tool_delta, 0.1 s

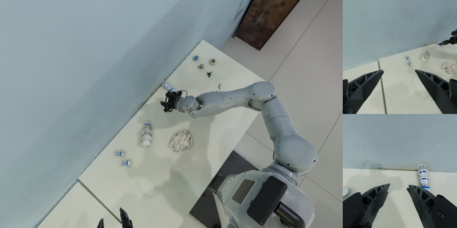R -37 976 359, -56 70 45, 62 0 78, 48. L -247 799 -221, -38 59 71, 88 -1 47, 79. Camera 1045, 0 96 26, 100 0 0

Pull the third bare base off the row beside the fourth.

R486567491490499510501 L500500500500500500501
